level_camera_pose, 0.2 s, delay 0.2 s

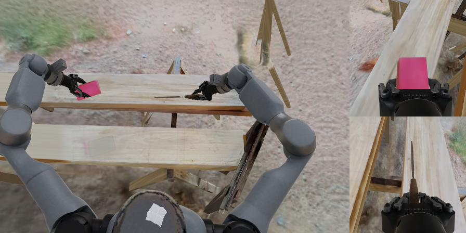R 100 1138 602, -58 80 13, -1 -17 99, 22. L -418 1144 640, 44 88 16, 36 -1 -93, 75. Camera 1185, 1 92 40, 100 -1 0
R525784400442580513499483599022 L395786410544588516536499407075

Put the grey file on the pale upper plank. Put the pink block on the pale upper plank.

R527791415442580515501483598000 L398793419543588518539500408034
